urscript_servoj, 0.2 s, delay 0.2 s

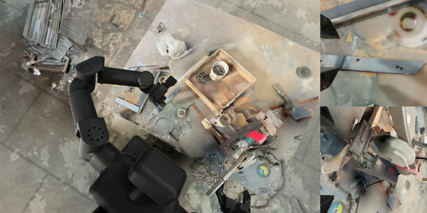R joints 61 -7 -45 -160 -29 41 28, 272 -335 231, 80 20 -56, 24 -97 1, 108. L joints -62 60 -85 -109 143 38 72, 347 233 81, 2 4 -100, 0 -100 -4, 51. Camera 133 33 1273, 17 14 -98, 66 -75 0
servoj([1.0693, -0.1238, -0.7877, -2.7881, -0.5013, 0.7215, 0.4867]) # right
rq_move(0) # right
servoj([-1.0874, 1.0463, -1.4751, -1.8961, 2.5023, 0.6594, 1.2566]) # left
rq_move(134) # left

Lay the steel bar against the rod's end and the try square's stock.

servoj([-1.0975, 1.0232, -1.4744, -1.8916, 2.5202, 0.6863, 1.2567]) # left
rq_move(132) # left
